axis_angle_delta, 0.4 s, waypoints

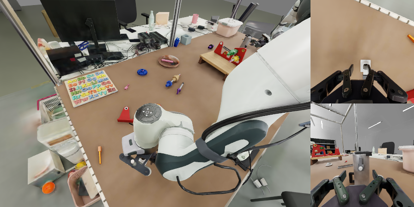R 466 -735 72, 65 76 0, 76 -65 -1, 88. L 151 965 47, -2 2 -100, 92 39 -1, 53. Camera 4 1086 669, 47 -45 -76, -62 -78 7

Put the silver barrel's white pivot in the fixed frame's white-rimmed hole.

right position: 1.8 1.4 0.2; rotation: 0.03 -0.26 -0.96 2.1; gripper: 8.8
left position: 0.1 0.5 -1.1; rotation: 0.13 -0.84 0.53 0.6; gripper: 5.3
